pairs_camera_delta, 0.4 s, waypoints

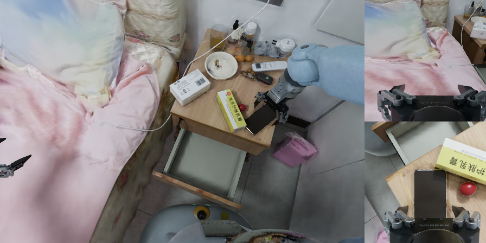R 300 -19 860, -7 43 90, -62 -73 30, 87. L -487 74 693, 42 -41 81, 86 46 -21, 104. Camera 807, 0 -38 -93

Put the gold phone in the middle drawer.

R: position x=-1 y=+6 z=+14 rotation rx=+0.2 ry=+0.1 rz=+0.0 grip=+1
